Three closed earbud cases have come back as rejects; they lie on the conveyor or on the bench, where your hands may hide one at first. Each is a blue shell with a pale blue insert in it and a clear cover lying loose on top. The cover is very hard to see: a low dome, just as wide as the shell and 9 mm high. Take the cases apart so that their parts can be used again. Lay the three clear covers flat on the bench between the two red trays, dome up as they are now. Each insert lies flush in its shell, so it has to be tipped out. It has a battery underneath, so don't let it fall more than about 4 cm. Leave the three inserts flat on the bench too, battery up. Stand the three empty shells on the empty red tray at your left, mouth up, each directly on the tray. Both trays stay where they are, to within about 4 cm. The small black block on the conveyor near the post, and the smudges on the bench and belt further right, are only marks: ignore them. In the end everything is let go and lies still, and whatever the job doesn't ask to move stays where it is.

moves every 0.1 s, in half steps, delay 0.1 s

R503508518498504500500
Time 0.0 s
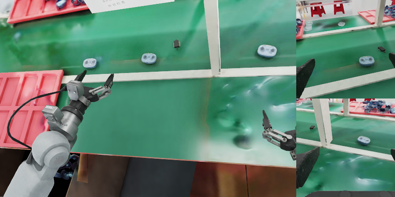C561 R543665314489529595599497512101e534673158 L413663359527527592596500472100e335677226

R504518536498508500500
R503524552496510503477e543504535
R504532560494512503476e554500543
R499524539496506501483
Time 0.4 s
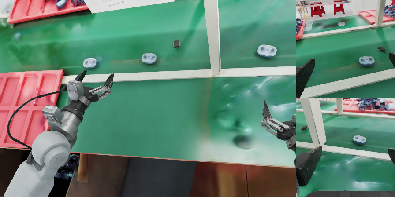C561 R545669322496531595600498505088e538674163 L413663359527527592596500472100e335677226

R497522541496506503500
R506528556496512501500e543504551
R502528559496510501500e552496554
R500532557494510501500
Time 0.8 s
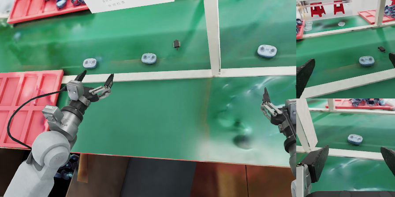C561 R547674332503533594600499497078e545676173 L413663359527527592596500472100e335677226

R505534562494512503500
R502528560496510503500e532506568
R505530562496512503500e538498567
R505532564494512501500
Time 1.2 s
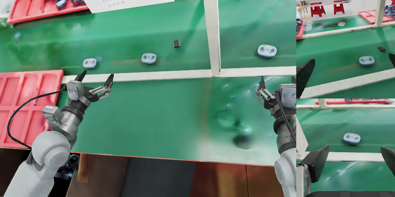C561 R548680344511537592599500488078e550678186 L413663359527527592596500472100e335677226

R500532561494510501500
R505528562496512501500e511508573
R507532564496514503500e513502577
R504530560496512501500
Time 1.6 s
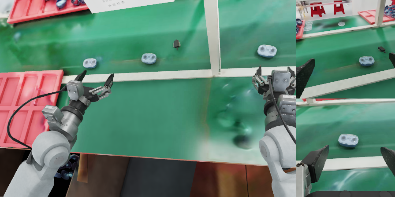C561 R550687356520540590598500479078e552681201 L413663359527527592596500472100e335677226

R502532560494512501500
R505532564494512503500e497504578
R507528562496512503500e506492572
R509524551496510499500
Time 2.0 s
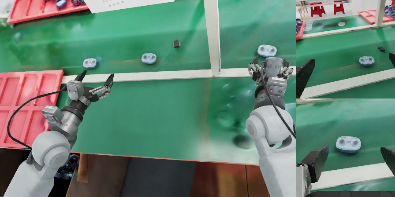C561 R551693368527543586595501470078e550683215 L413663359527527592596500472100e335677226

R503524542496508501500
R504520536496508501500
R505516530498506500500e514482536
R501508518e528474524
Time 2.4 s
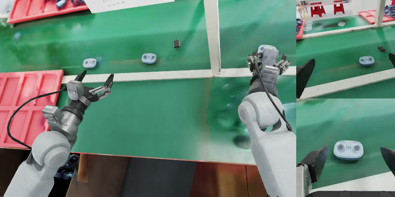C561 R552697377532546583593501464078e548683225 L413663359527527592596500472100e335677226

R504506513498502498500
R500508514
R500508514498502500500
R502508514498504500500e514484520
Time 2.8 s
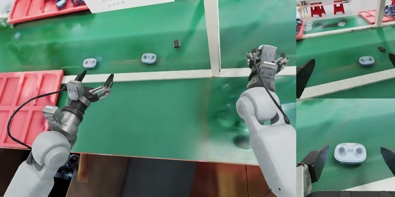C561 R553698379533546582593500462078e551680229 L413663359527527592596500472100e335677226

R500506514e518480521
R502504514500502498500
R502506510
R499502504
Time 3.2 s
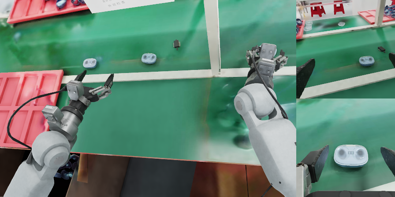C561 R553700382535547581592500460078e553678232 L413663359527527592596500472100e335677226

Re509490505
Re509490505
hold
hold
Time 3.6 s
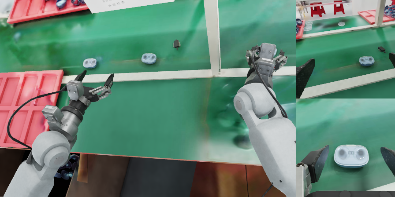C561 R553700382535547581592500460078e553677233 L413663359527527592596500472100e335677226

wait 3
R501512504
R501520508
R501524508
R501514504
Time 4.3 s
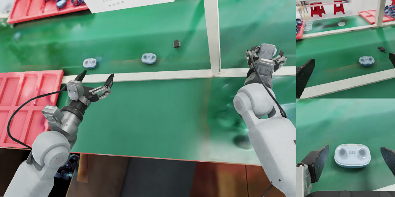C561 R553702383535547581592500460078e553677233 L413663359527527592596500472100e335677226

R501512504e509488507
R501512506e512488508
R505516505
R503516506
